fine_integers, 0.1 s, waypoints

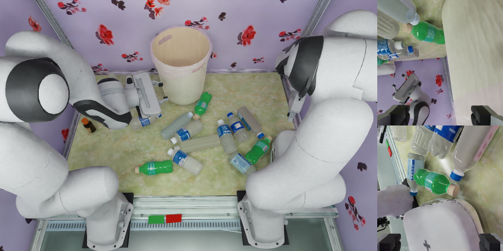R 340 -456 158, -64 23 -73, 63 -39 -68, 78. L 438 88 222, 35 -92 -18, 93 32 18, 60. Camera -127 -27 938, 48 1 -87, -1 -100 -2
34004,-45620,15797,-21398,-12726,6270,7774,43764,8758,22208,11612,13881,-7394,5987

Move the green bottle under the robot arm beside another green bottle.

34833,-47220,14379,-19914,-13709,6837,7800,41961,5369,21417,13137,13264,-7874,6518
